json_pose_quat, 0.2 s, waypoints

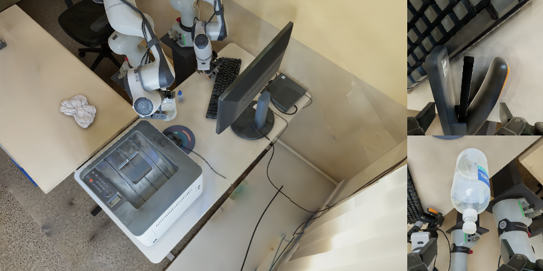R 309 -328 286, -45 53 -72, -77 -64 1, 88. L 235 96 29, -15 31 -94, -13 -95 -29, 87. Camera 1007 -816 1449, -30 35 -89, 75 67 0
{"right": {"position": [0.309, -0.328, 0.286], "rotation": [0.155, -0.839, 0.396, 0.340], "gripper": 0.088}, "left": {"position": [0.235, 0.096, 0.029], "rotation": [0.151, -0.984, 0.052, 0.084], "gripper": 0.087}}

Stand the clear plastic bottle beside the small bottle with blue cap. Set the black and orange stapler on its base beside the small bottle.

{"right": {"position": [0.308, -0.326, 0.288], "rotation": [0.160, -0.840, 0.396, 0.335]}, "left": {"position": [0.234, 0.096, 0.029], "rotation": [0.153, -0.983, 0.052, 0.087], "gripper": 0.088}}
